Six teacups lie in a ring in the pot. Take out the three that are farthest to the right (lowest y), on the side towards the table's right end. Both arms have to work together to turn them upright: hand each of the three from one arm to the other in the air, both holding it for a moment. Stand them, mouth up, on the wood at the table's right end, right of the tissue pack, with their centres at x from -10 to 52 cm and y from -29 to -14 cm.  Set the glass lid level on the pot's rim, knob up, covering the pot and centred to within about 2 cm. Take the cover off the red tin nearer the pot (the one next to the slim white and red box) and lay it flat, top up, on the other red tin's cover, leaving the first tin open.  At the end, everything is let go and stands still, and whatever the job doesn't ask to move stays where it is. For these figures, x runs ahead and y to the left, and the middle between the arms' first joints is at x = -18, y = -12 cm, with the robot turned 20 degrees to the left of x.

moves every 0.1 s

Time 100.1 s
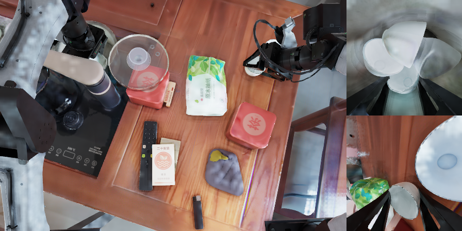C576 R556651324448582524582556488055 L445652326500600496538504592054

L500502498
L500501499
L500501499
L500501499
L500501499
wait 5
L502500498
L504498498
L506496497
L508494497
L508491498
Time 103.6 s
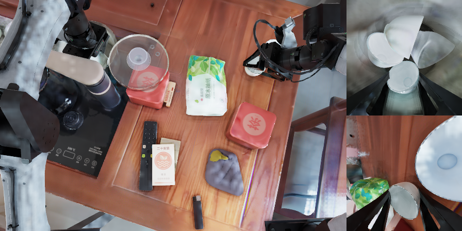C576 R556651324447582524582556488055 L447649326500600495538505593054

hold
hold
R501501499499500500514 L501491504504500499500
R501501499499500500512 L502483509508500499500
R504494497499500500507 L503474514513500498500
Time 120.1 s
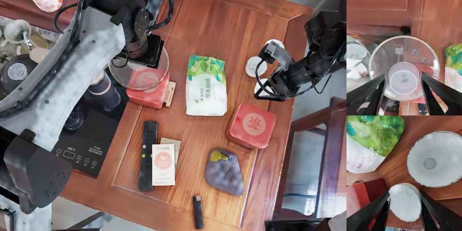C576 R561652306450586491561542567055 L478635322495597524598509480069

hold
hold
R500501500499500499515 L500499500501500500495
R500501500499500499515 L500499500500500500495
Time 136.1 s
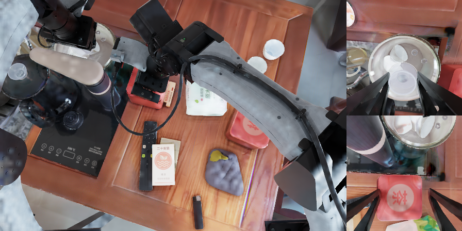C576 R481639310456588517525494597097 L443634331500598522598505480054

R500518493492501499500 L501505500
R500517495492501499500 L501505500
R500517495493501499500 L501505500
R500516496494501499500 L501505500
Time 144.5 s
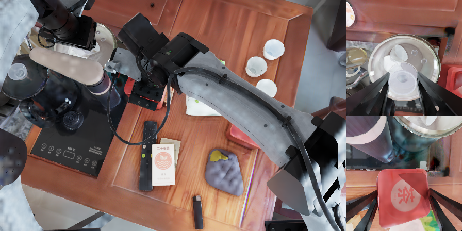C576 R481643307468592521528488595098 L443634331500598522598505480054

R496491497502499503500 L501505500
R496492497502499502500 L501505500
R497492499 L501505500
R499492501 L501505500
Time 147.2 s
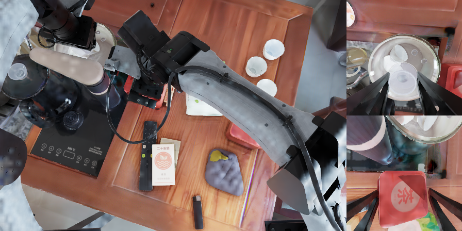C576 R480642309466591522527487595098 L443634331500598522598505480054

R501498499 L501505500
L501505500
L501505500
L501505500
R500499499498499501500 L501505500
R498499498496498502500 L501505500
R498498498495498503500 L501505500
R498500498493499504500 L501505500
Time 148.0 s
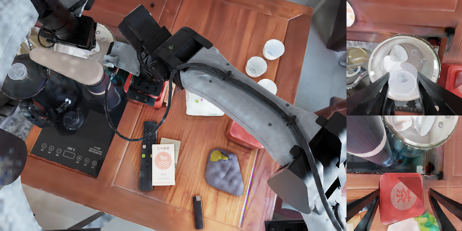C576 R479639310463590522527488596098 L443634331500598522598505480054

R500506496491499503500 L501505500
R500509495490499502500 L501505500
R500511495490499502500 L501505500
R500516495489499502500 L501505500
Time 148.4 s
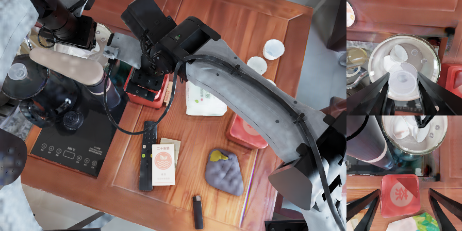C576 R479635311458589519527492596098 L443634331500598522598505480054

R502521494488499501500 L501505500
R502522495488500501500 L501505500
R502521496490500500500 L501505500
R501520496491500500500 L501505500
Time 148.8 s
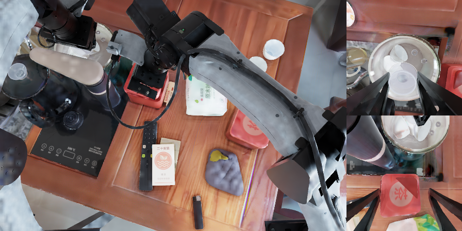C576 R479635311456589515527497596098 L443634331500598522598505480054

R500519496492500499500 L501505500
R501519496493500499500 L501505500
R501520496493500498500 L501505500
R502520495494500498500 L501505500
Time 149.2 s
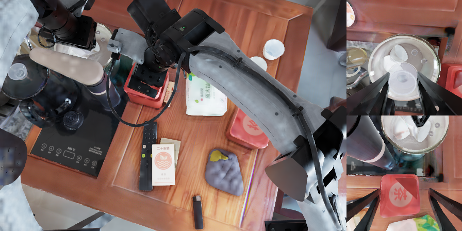C576 R479635312455588514527499596098 L443634331500598522598505480054

R501520495494500498500 L501505500
R501520495494500498500 L501505500
R501520495494500498500 L501505500
R502518495494500498500 L501505500
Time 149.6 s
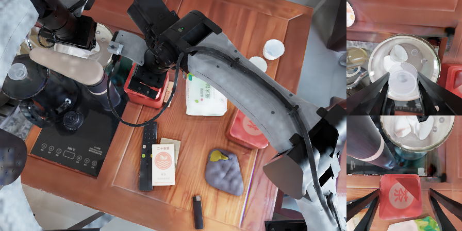C576 R479637311456589512527500596098 L443634331500598522598505480054

R502512497496500499500 L501505500
R501504498 L501505500
L501505500
L501505500
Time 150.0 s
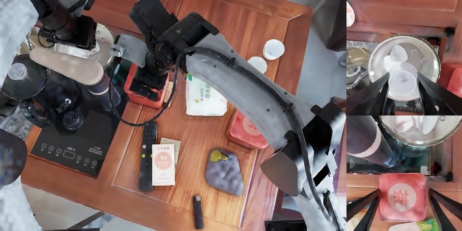C576 R480640310456590509527504596098 L443634331500598522598505480054

L501505500
R499499498 L501505500
R499499496 L501505500
R499499495 L501505500
R498499494 L501505500
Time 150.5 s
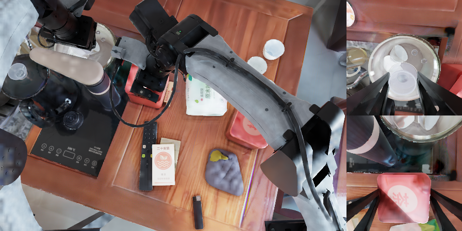C576 R480642309458590507527505596098 L443634331500598522598505480054

R496494496 L501505500
R495490498503500502500 L501505500
R495487499504500502500 L501505500
R495486499504500502500 L501505500
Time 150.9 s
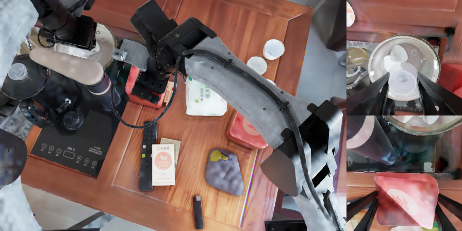C576 R481644309458591506528506596098 L443634331500598522598505480054

R495485499504499502500 L501505500
R495485499504499502500 L501505500
R495485499504499502500 L501505500
R496485499504499502500 L501505500
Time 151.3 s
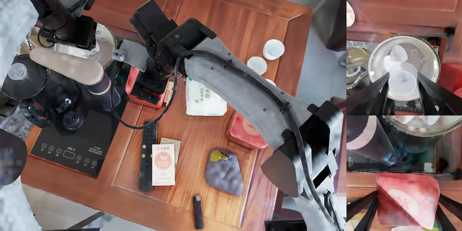C576 R480643309458590507528506596098 L443634331500598522598505480054

R496486500504499501500 L501505500
R498491502 L501505500
R500497502 L501505500
R501500502 L501505500
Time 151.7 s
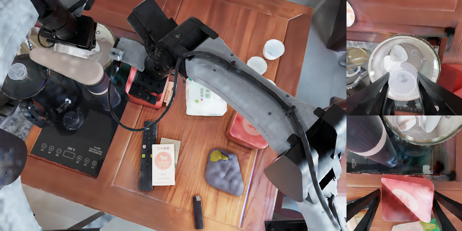C576 R480641308457590509527504596098 L443634331500598522598505480054

R500500502 L501505500
L501505500
L501505500
L501505500
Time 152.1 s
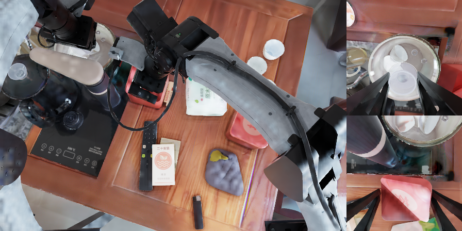C576 R479640309457590510528503596098 L443634331500598522598505480054

R500502500 L501505500
R501503500 L501505500
R501504499 L501505500
R501504499 L501505500
R501504499 L501505500
R501504499 L501505500
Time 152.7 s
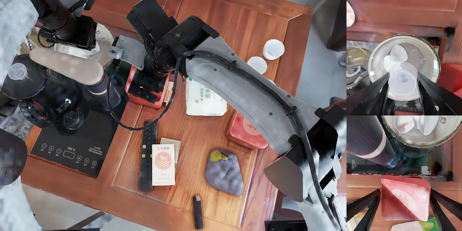C576 R479639309457590510528503596098 L443634331500598522598505480054

R501504499 L501505500
R501504500 L501505500
R501504500 L501505500
R501504500 L501505500
R501503500 L501505500
R501501501 L501505500
R501498501 L501505500
R502495503 L501505500
R502496503 L501505500
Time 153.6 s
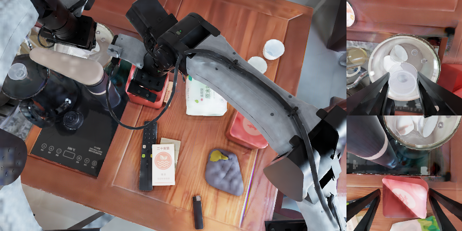C576 R479637309456589510527502596098 L443634331500598522598505480054

R503497501 L501505500
R504498499 L501505500
R505498499 L501505500
R504496500 L501505500
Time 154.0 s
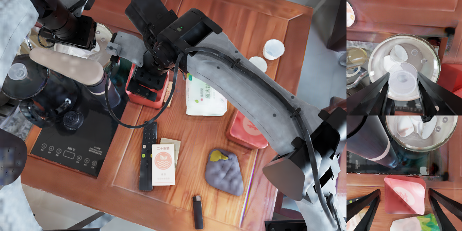C576 R479635309457590510527502596098 L443634331500598522598505480054

R503497501 L501505500
R504497500 L501505500
R505498499 L501505500
R506497499 L501505500
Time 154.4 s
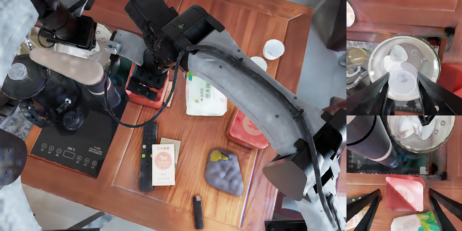C576 R480634308457590510526502596098 L443634331500598522598505480054

R505494499 L501505500
R504492498 L501505500
R503491497 L501505500
R502489495 L501505500
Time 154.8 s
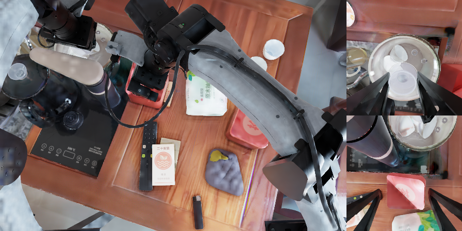C576 R480633308458590509526503596098 L443634331500598522598505480054

R502487493 L501505500
R502487494 L501505500
R502487493 L501505500
R500487491 L501505500
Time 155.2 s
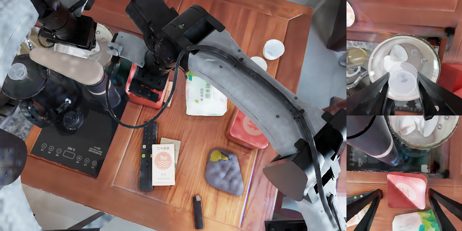C576 R481634307459591508526504596098 L443634331500598522598505480054

R499487489 L501505500
R497486489501501503500 L501505500
R495487491502502503500 L501505500
R494490491501502504500 L501505500
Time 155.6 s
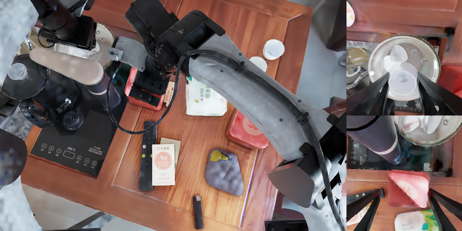C576 R481634305459591508526504596098 L443634331500598522598505480054

R494492492501502503500 L501505500
R494494493501501503500 L501505500
R495496495501501503500 L501505500
R496495496501501503500 L501505500
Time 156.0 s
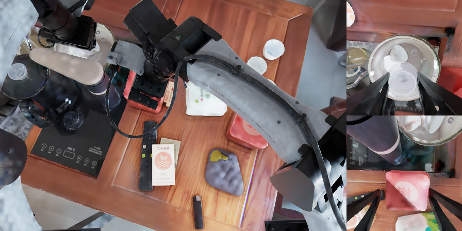C576 R480637304459591508526503596098 L443634331500598522598505480054

R496494497501502503500 L501505500
R495493498501502503500 L501505500
R495492498501501503500 L501505500
R495494499501501503500 L501505500
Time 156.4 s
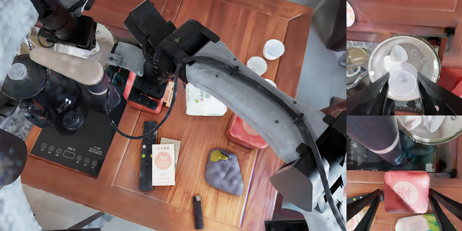C576 R480638304459591508526503596098 L443634331500598522598505480054

R495497501501501503500 L501505500
R495498502500501503500 L501505500
R496501502 L501505500
R496503502 L501505500
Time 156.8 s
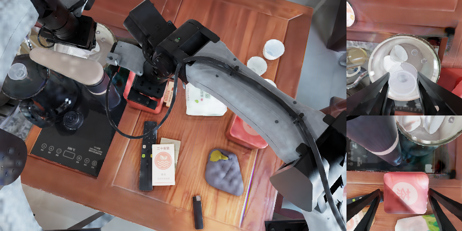C576 R480637304458590509526503596098 L443634331500598522598505480054

R496504502 L501505500
R496504502 L501505500
R496504502 L501505500
R497504501 L501505500
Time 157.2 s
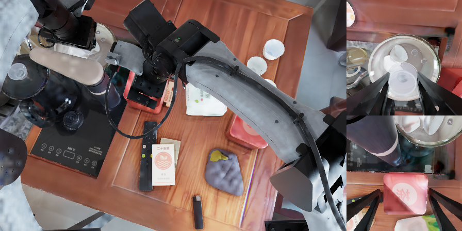C576 R479637305458590509526502596098 L443634331500598522598505480054

R497504501 L501505500
R497504501 L501505500
R497504500 L501505500
R498504500 L501505500
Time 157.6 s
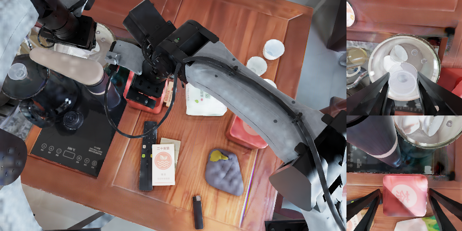C576 R479638305457590510527502596098 L443634331500598522598505480054

R499503499 L501505500
R500502499 L501505500
L501505500
L501505500
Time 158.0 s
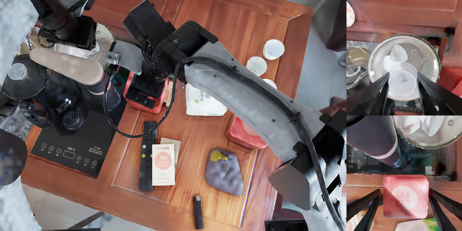C576 R478638305456590509527504596098 L443634331500598522598505480054

L501505500
L501505500
L501505500
L501505500
L501505500
L501505500
R500502500 L501505500
R500503501 L501505500
R500505502 L501505500
R500505502 L501505500
R499507502 L501505500
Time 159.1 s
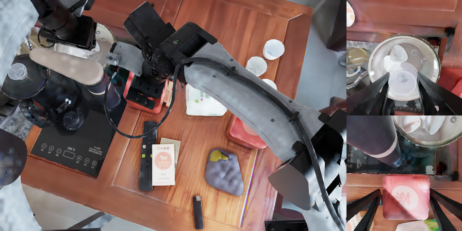C576 R478639305457590509527504596098 L443634331500598522598505480054

R499507502 L501505500
R499506501 L501505500
R499504501 L501505500
R499502501 L501505500
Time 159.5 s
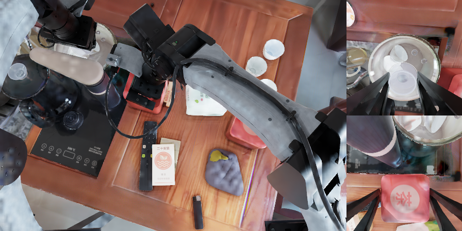C576 R478641305457590508527504596098 L443634331500598522598505480054

L501505500
L501505500
L501505500
L501505500
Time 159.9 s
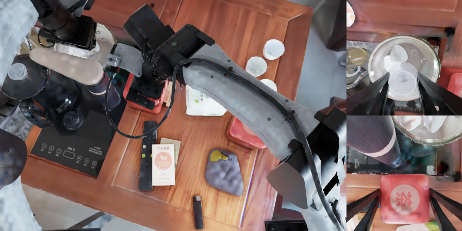C576 R478641305457590508527504596098 L443634331500598522598505480054

L501505500
L501505500
L501505500
R500501501 L501505500
R500502501 L501505500
R500504501 L501505500
R500506501 L501505500
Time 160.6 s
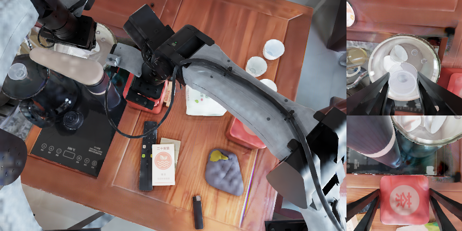C576 R478641305456590509527504596098 L443634331500598522598505480054

R501506500 L501505500
R501505500 L501505500
R501503500 L501505500
L501505500
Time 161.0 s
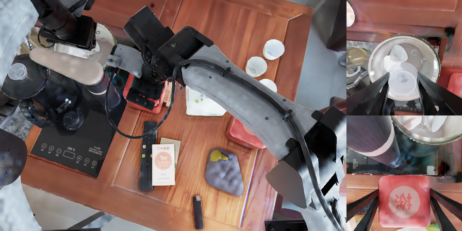C576 R478642305456590509527504596098 L443634331500598522598505480054

L501505500
L501505500
L501505500
L501505500
R501501500500500500495 L501505500
R501501500500500500495 L501505500
R501500500500500500494 L501505500
R502500499500500499495 L501505500
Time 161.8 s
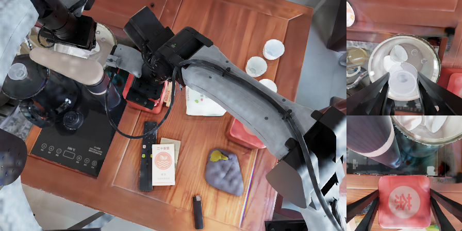C576 R478643306456589509527504596095 L443634331500598522598505480054

R502501499500500499495 L501505500
R502496499500500499507 L501505500
R502492499 L501505500
R502486499 L501505500
